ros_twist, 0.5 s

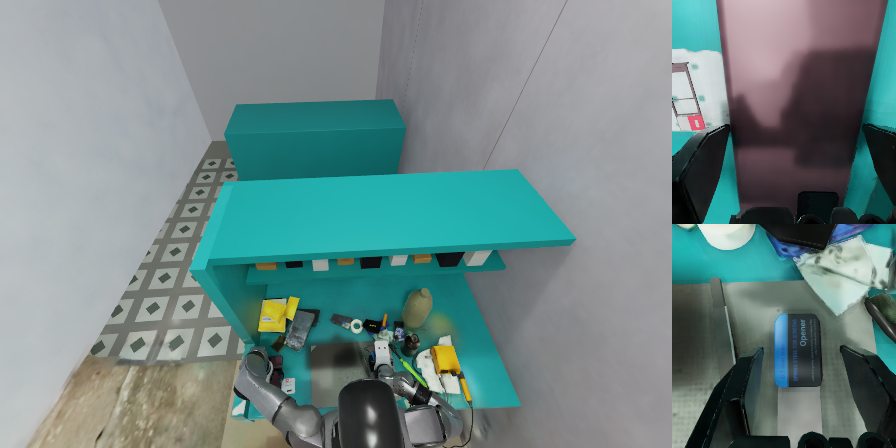R 242 -106 44, 63 0 -78, 0 -100 0, 48. L 193 298 14, -10 -1 -100, -1 100 -1, 81. Camera -60 63 1131, 67 -4 -74, -6 -100 -1

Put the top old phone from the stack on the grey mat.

right_twist: {linear: {x: 0.000, y: 0.000, z: 0.000}, angular: {x: 0.00, y: 0.00, z: 0.00}}
right_gripper: {position: 0.048}
left_twist: {linear: {x: 0.000, y: -0.001, z: 0.026}, angular: {x: 0.00, y: 0.00, z: 0.00}}
left_gripper: {position: 0.081}
